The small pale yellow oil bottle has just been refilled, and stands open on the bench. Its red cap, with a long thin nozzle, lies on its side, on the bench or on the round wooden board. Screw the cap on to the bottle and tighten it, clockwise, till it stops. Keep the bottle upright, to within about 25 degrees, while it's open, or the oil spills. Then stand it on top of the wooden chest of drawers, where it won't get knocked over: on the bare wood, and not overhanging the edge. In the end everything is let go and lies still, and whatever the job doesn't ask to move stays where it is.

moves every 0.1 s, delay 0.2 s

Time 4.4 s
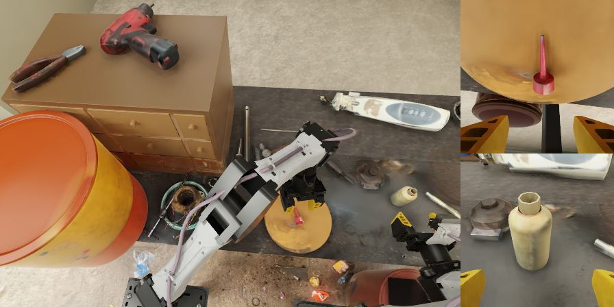C564 R618686293505529596600498496078 L539681294503590456599503513049

R497500501 L502507500497500499500
L501506500
L502506501
L502504502
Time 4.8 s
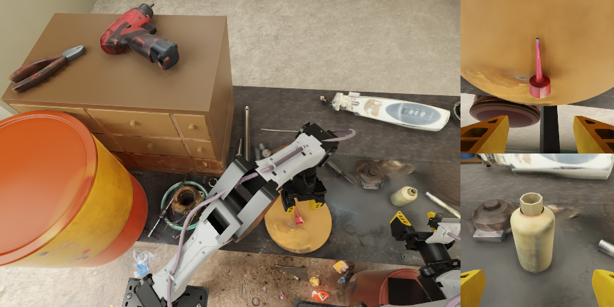C564 R618687293503529596600501497078 L539682294503589455599503513049

L503501502
L503499502
L502498501
hold
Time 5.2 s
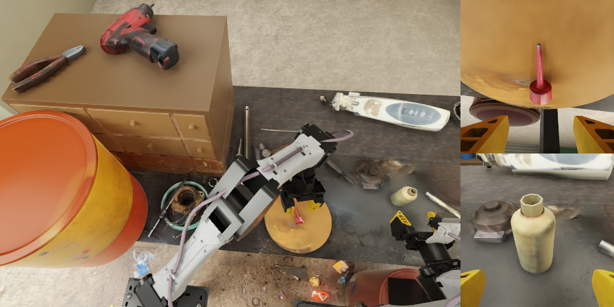C564 R618686293503528596600501497078 L539684294504588453599503513049

hold
hold
R499505506 L500506498500499500500
R498509512 L499512495500498500500
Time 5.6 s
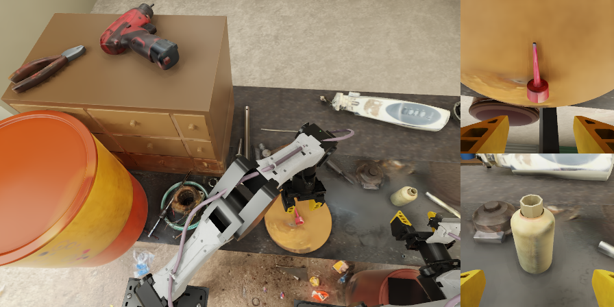C564 R618686293503528596600501497078 L540683294504588453599502513049

R498514519499500501492 L498520490500497500500
R502514520498502502492 L495522486499496502500
R506512519498503501500 L495515485499495502500
R508509516498504501495 L498508489500496502500
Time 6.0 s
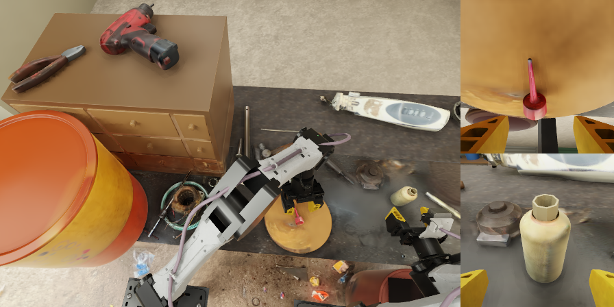C564 R615689298500527596600500500073 L540689294506589454599500513049

R509507513498504501495 L500502490500497501500
R509505511499504500500 L502499492
R509503509499504500500 L502500491
R508504506499504500500 L502498492
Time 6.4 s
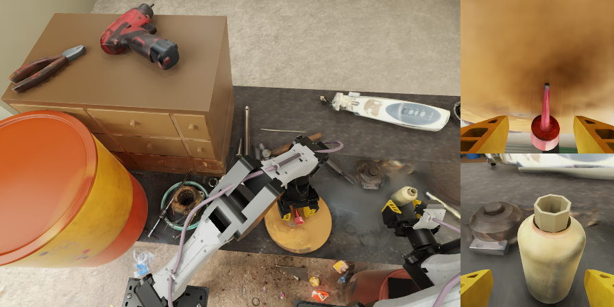C564 R615691303499528596600501500067 L538694292506588453599502516049

R508503506499503500500 L502499491
R508503507499503500500 L501500491500498501495
R508503509499503499500 L501501491500499501495
R507503506499503499500 L501499492
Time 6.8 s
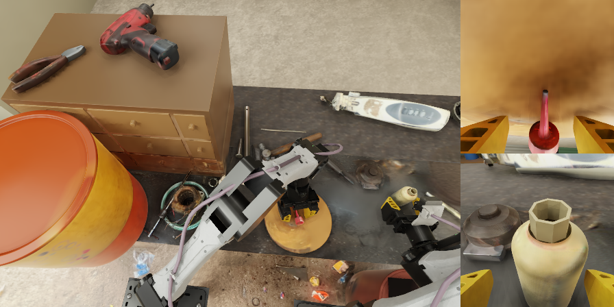C564 R615692306500528596600501500067 L538696291507588453599501517047

R508502503499503499500 L500499492
R508501501499503499500 L500499492
R508501501499503499500 L500499492
R508501501499503499491 L500499492501499501491
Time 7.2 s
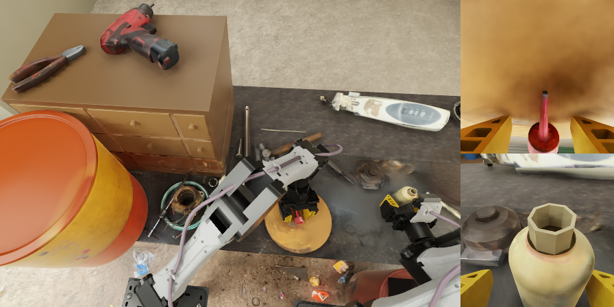C564 R615692307500528596600501500067 L539696291507588453599501517044

R508501501499503499491 L500499492501499501491
R506501500499502499482 L498499493500499502482
R503501500499501500482 L498499496500500502482
R502501500499501500482 L497499498501500502482
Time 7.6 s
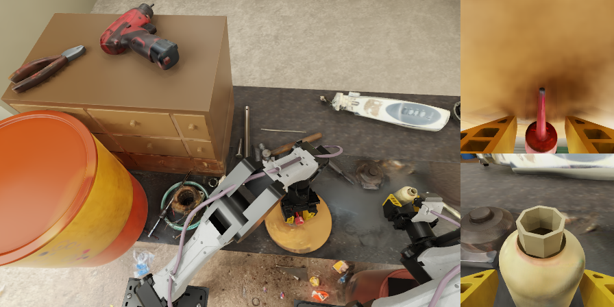C564 R617692308502528596600501498055 L539696290508588453598500518032

R501500500500500500482 L497499499501500502485
R501500500500500500482 L497499500501500502485
R501500500500500500491 L498499500501500501491
R500500499500500500491 L498499500501500501491
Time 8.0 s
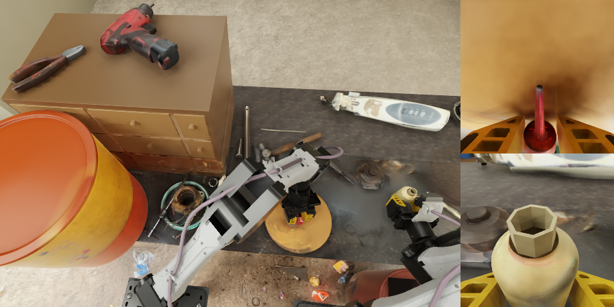C564 R617693308502529596600501497042 L539696289508588453598501518023

R500500499500500500491 L499499500501500501491
hold
L500499502
L500499502
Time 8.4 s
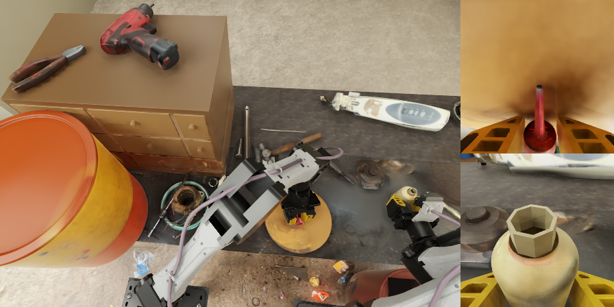C564 R617693308502529596600501497042 L539696289507588453598502518023

L500499502
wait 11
R499492500 L501486501
R499484500 L501473501
R495471500500498499490 L505458505504504489490
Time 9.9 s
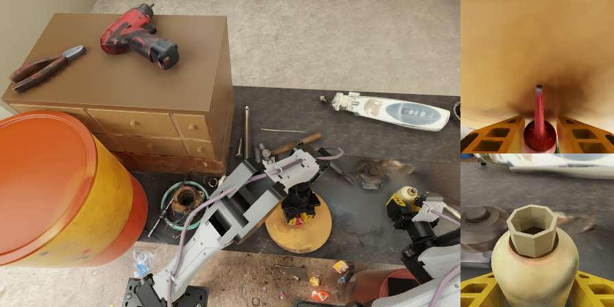C564 R617693308502529596600501497042 L538696288506588453598503518023

R491459500501497497490 L511446510509507478490
R483456502502492494490 L509451510512511470490
R472461504503487493490 L504464508512515468490
R460472504503482494490 L500477505512517469490
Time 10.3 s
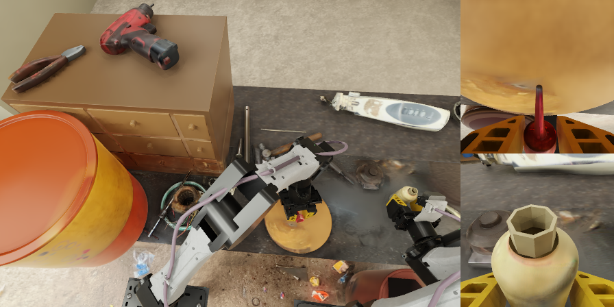C564 R615688306500533595600506498042 L539685290512591460599493514023

R454477503503480494490 L498483502512519470490
R454478503504479493490 L499480500514520470490
R454476504506479492490 L501477501516521470490
R454476503507479493490 L501476501519522471490
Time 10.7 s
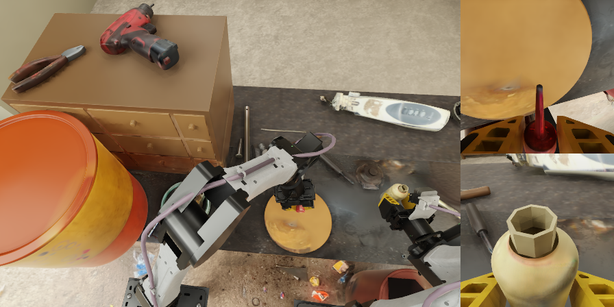C564 R603683306486535593599508512042 L538677295535590476593463495023

R453477502507479494490 L501477500520522472490
R454478502507480494490 L499478499522522474490
R454478502508480495490 L499479499523522475490
R454479501508480496490 L499479499525522476490
